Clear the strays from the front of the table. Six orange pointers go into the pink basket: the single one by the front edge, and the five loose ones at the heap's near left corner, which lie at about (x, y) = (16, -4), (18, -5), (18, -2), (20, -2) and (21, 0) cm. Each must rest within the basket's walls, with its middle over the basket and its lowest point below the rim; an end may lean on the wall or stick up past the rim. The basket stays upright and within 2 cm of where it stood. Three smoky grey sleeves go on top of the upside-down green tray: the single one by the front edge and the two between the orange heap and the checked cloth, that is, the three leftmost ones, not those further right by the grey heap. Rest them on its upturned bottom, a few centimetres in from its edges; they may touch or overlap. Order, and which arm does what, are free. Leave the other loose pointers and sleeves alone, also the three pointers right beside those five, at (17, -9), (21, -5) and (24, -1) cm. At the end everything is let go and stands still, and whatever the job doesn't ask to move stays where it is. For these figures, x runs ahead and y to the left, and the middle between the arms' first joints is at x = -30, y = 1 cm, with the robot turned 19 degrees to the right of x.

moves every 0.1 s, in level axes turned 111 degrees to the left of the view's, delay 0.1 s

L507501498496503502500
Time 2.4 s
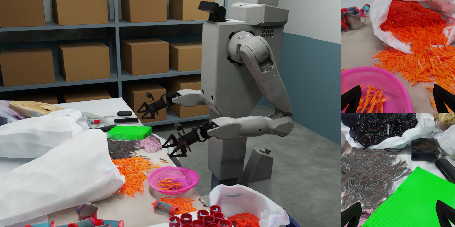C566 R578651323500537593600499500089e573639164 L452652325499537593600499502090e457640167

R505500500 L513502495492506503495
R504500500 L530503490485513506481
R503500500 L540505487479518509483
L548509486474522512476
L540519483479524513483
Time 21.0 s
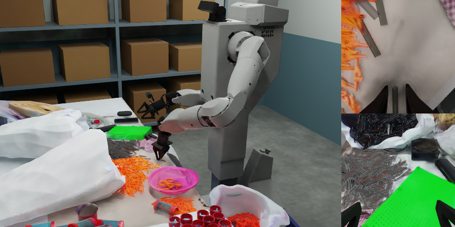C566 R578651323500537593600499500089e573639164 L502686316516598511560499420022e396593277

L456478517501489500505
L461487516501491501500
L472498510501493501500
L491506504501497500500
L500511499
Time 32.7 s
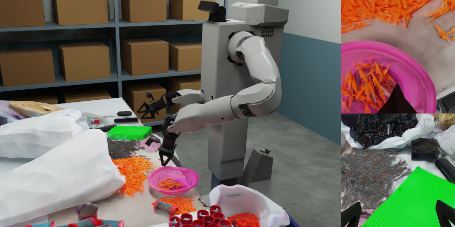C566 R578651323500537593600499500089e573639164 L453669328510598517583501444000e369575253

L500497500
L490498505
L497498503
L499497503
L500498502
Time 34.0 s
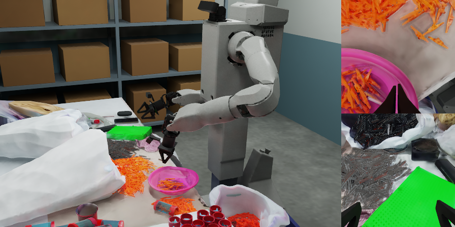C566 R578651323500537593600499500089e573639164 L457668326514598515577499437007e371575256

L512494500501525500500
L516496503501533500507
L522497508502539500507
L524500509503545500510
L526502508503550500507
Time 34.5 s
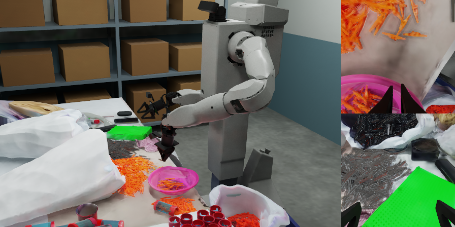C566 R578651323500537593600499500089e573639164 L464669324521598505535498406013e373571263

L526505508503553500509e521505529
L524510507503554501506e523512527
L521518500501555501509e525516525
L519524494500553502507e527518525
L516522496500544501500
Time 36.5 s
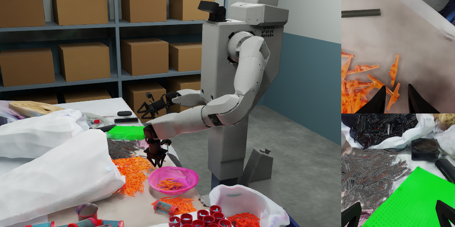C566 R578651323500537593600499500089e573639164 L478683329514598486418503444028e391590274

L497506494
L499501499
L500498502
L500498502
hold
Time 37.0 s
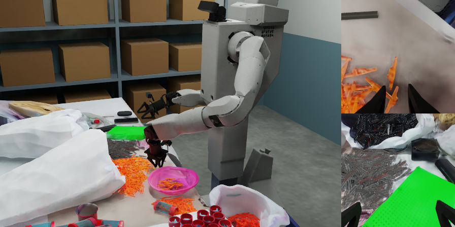C566 R578651323500537593600499500089e573639164 L477685326512598484417501444028e391591273

hold
hold
L503501495500502500500
L507502490500503500500
L510503485499505500500
L513504483499506501500e505513495
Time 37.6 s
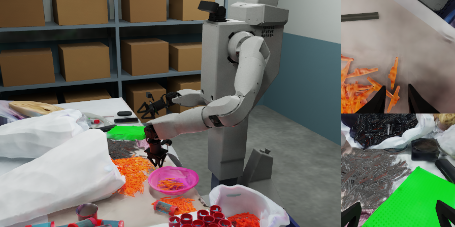C566 R578651323500537593600499500089e573639164 L478685324512598484415502447028e391592273

L511505485499505501500e505515493
L510507485499503499500
L504505490
L501501497
hold
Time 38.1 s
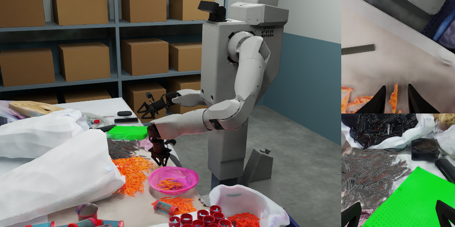C566 R578651323500537593600499500089e573639164 L482687319510598482412500452028e393596272

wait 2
L500501502
L499502504
L500503503
L500505501
L501504500
L502503500
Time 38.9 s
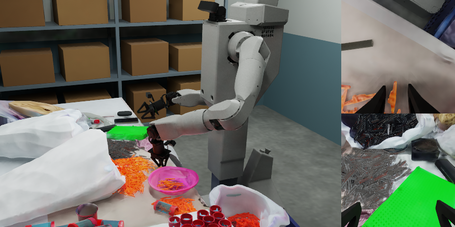C566 R578651323500537593600499500089e573639164 L481688320510598483413500452028e393596272

L502502500500500500473e503507497
L502502500500500500473e503507497
L502504496499500500488
L501503496499501500494
L501502498499501500494
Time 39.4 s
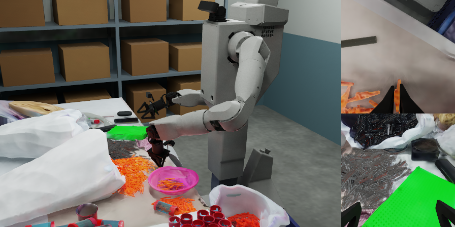C566 R578651323500537593600499500089e573639164 L481688321510598484412501452007e393597271

L501502498499500501494
L501502498
L501501498
L500501498
L500501498
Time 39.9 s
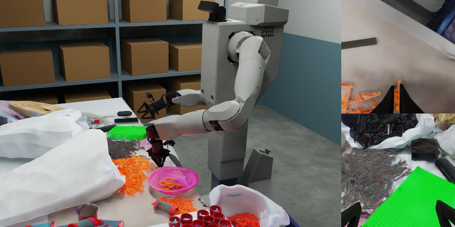C566 R578651323500537593600499500089e573639164 L482688321510598483412500452007e393597271

L499501499
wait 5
L498491499
L497481500
L486459504500492499494
L476442511502484499494
L455442520503481500494
L463465517503488501494
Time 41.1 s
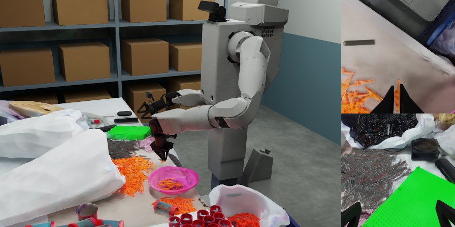C566 R578651323500537593600499500089e573639164 L474672320513598484421501439007e385591266

L457472513501486501494
L475482504500491500494
L459485509501487499494e480489475
L438490517502481500494e475486467
L428505515500478500494
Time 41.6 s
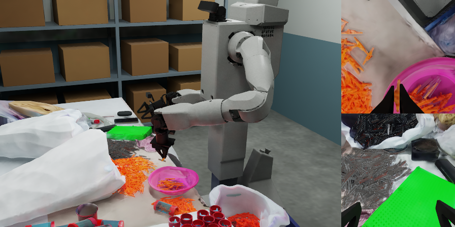C566 R578651323500537593600499500089e573639164 L455663326518598489437503422007e375583257

L427518511500480502494
L449523509500484501494
L469522508500487500494
L486516507501491499494
L493511505501495499494
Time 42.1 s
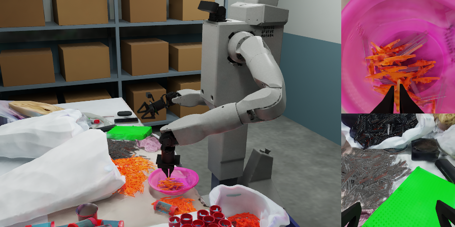C566 R578651323500537593600499500089e573639164 L429675329517598492461499408007e369580247

L499504505501498499518
L502499506501499499518
L503496506502500499514
L503495506
L502495505
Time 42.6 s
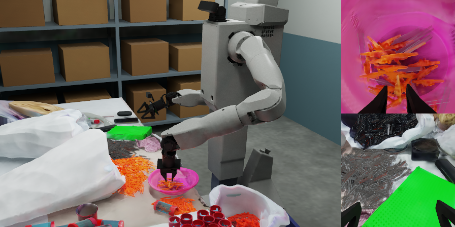C566 R578651323500537593600499500089e573639164 L429677329518598493463500407023e369581247

L501495505
L501495505
L501496504
L501497503
L501498502
L500499501
L500499501
hold
L506493501500498500500
L513486500499497500500
L535480500499494500505
L553478502500491500505
L572485503501491499506
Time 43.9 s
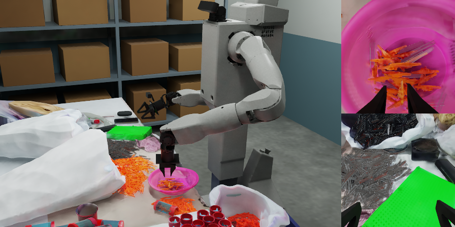C566 R578651323500537593600499500089e573639164 L439671330518598495473500404027e372583250

L579493501500491498500
L578504501500490498505
L575512500499490499500e537540522
L559523498499492499500e535540515
L546533495499493499500
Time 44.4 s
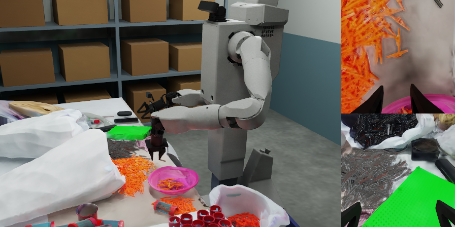C566 R578651323500537593600499500089e573639164 L475671333521598501491503400033e383595260

L525531493498495500500
L509523495498497500500
L500517499
L498514501
L499511501
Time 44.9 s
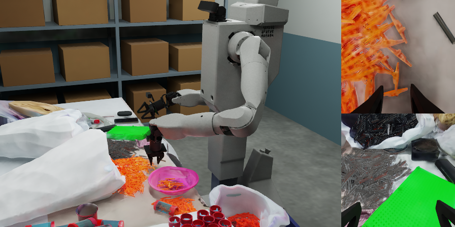C566 R578651323500537593600499500089e573639164 L480683331520598500497500400033e390604261

L501509500
L502507498
L502506498
L501504499
L500503499
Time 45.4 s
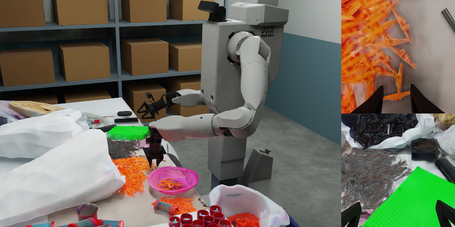C566 R578651323500537593600499500089e573639164 L480685331520598500497501400033e391605261

L500502499
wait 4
L502501499
L503503498
L504503498
L503504498
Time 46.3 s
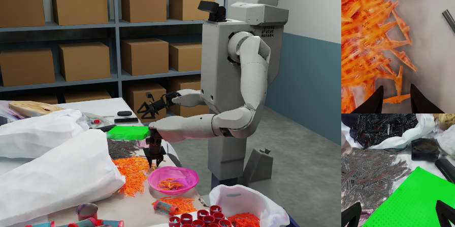C566 R578651323500537593600499500089e573639164 L481686331521598500496501400034e392605261

L502504499
L500506500
L499506500
L500505499
L500503499500500501467
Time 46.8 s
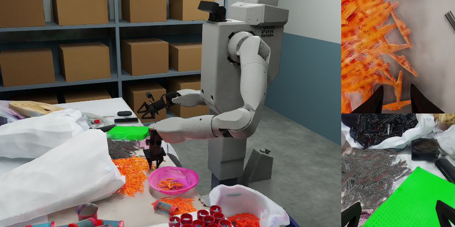C566 R578651323500537593600499500089e573639164 L481688331521598500497501400034e393606261

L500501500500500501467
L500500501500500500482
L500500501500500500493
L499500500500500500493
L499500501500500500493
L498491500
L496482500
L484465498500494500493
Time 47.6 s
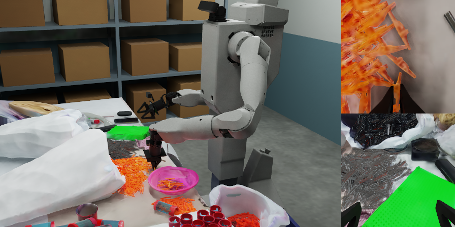C566 R578651323500537593600499500089e573639164 L482688330520598499496500400008e392606260

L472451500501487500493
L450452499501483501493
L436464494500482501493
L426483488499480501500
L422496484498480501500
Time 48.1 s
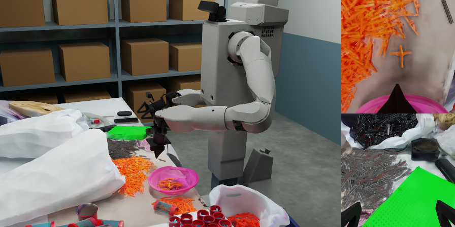C566 R578651323500537593600499500089e573639164 L461665331521597508524503403000e378595251

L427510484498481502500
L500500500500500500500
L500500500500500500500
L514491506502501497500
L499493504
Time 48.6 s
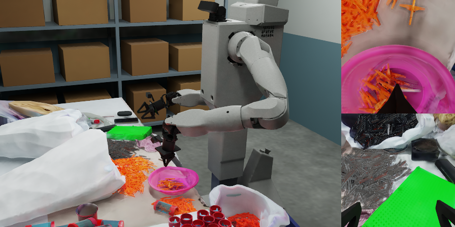C566 R578651323500537593600499500089e573639164 L449665329521597510536501407000e371590240

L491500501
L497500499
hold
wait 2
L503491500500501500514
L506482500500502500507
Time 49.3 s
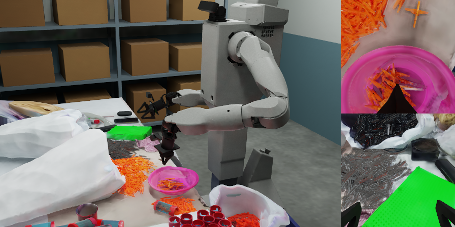C566 R578651323500537593600499500089e573639164 L447665329519598510537502407003e371590242

L528480501500504500515
L548482505500506500509
L559508507500508499520
L562532505499509499515e531522539
L547540508500508499511e530526529
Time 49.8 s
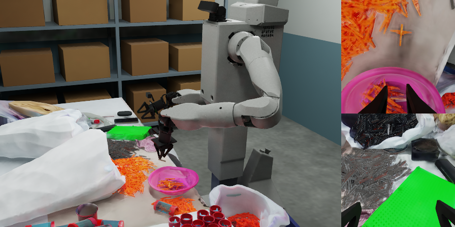C566 R578651323500537593600499500089e573639164 L464666329519598506528501404030e375592249

L529542505500507499505
L509531502500504500500
L499521502
L499515501
L501513502
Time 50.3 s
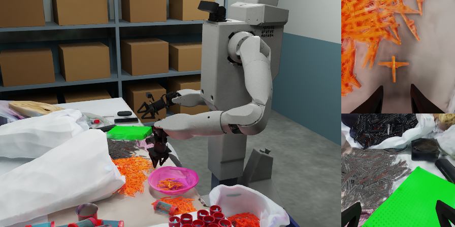C566 R578651323500537593600499500089e573639164 L470681330519598505522500402034e384600256

L503511500
L502509500
L501506500
L501504501
L501502501
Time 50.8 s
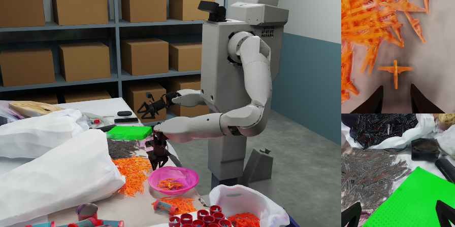C566 R578651323500537593600499500089e573639164 L470684330519598505522500403034e385601256

L502501501
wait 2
L502505501500500500495
L503509502500499500495
L503509501500499500493
L503507499
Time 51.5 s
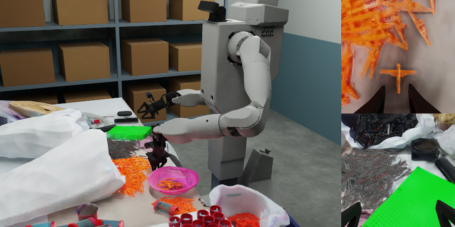C566 R578651323500537593600499500089e573639164 L471687331519598505523501403027e386602256

L501505499
L500504500
L501503500500500500495
L501502500500500500495
L501501500500500499492
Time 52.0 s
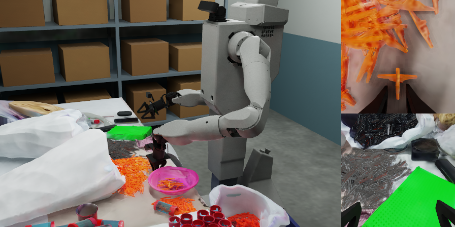C566 R578651323500537593600499500089e573639164 L471688331519598506523501403020e387603256

L502501499500500499492
L501501498499500500493
L501501497499500500495
L502501497499501499495
L501501498499500500495
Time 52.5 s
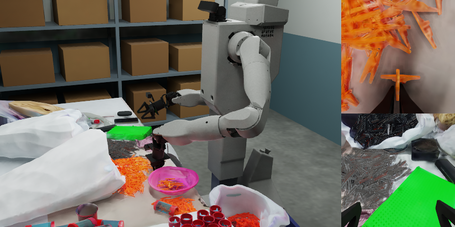C566 R578651323500537593600499500089e573639164 L471688332519598507523502403003e387604256

L501501497
L501501498
L501501498
L501501498499501499506
L501501498
hold
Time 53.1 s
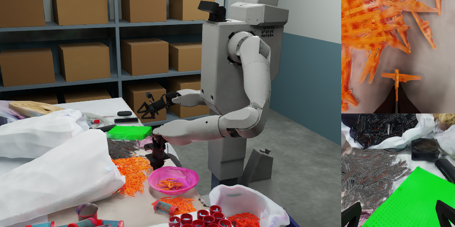C566 R578651323500537593600499500089e573639164 L471688332519598506523501403003e387603256

hold
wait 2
L499491499
L498481499
L491458502501495501500
L480439509504489502500
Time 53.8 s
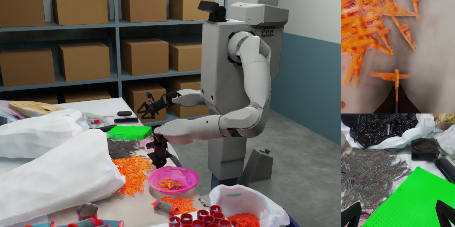C566 R578651323500537593600499500089e573639164 L473686326521598501522496403003e385601256

L463431513505486501500
L446430515506484503500
L425445509505481503500e452413485
L405451503504477502500e448419464
L394471501504474502500e452432453
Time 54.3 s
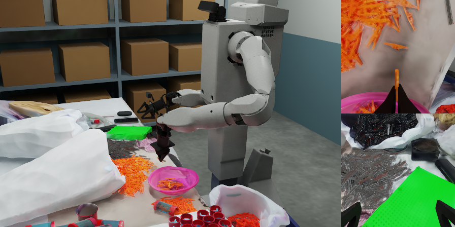C566 R578651323500537593600499500089e573639164 L463669324521598503536495407003e374584253

L386493504505472503500e459447447
L403513504505475503500e472468456
L427527501503480503500e484486470
L460524499501490503500
L491512506502497502500
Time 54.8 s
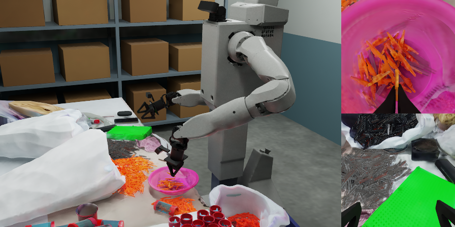C566 R578651323500537593600499500089e573639164 L427677322514598510563499423003e363571241

L505501509503500500522
L499497513504500501522
L496495511504500501513
L494494511504500502500
L495493511503500502500
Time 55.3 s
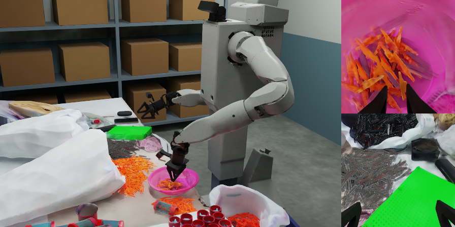C566 R578651323500537593600499500089e573639164 L432679322517598510563497422023e364573241

L494494510503499502500
L495494510503500502500
L496495507
L498497504
L499499502
